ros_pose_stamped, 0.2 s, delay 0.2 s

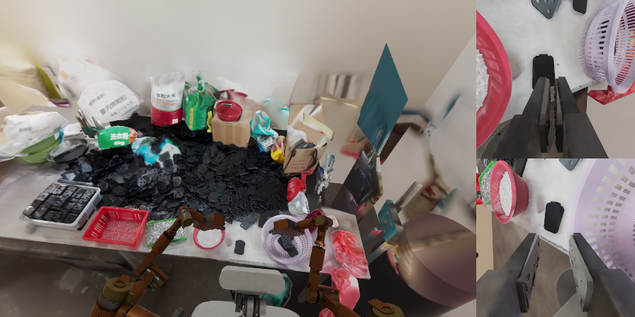R 478 -129 183, 7 70 -71, 15 -71 -69, 18. L 488 147 164, 12 -64 -76, -5 -77 64, 2. Camera -92 30 1322, 70 5 -71, 8 -100 1
right_pose: {position: {x: 0.4783, y: -0.1289, z: 0.1835}, orientation: {x: -0.922, y: -0.053, z: -0.061, w: 0.378}}
right_gripper: {position: 0.0177}
left_pose: {position: {x: 0.4880, y: 0.1467, z: 0.1643}, orientation: {x: 0.938, y: -0.001, z: 0.067, w: 0.340}}
left_gripper: {position: 0.0022}

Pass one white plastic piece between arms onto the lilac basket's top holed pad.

right_pose: {position: {x: 0.4721, y: -0.0965, z: 0.1943}, orientation: {x: -0.862, y: -0.024, z: -0.048, w: 0.505}}
right_gripper: {position: 0.0140}
left_pose: {position: {x: 0.4794, y: 0.0971, z: 0.1811}, orientation: {x: 0.875, y: -0.010, z: 0.034, w: 0.483}}
left_gripper: {position: 0.0000}
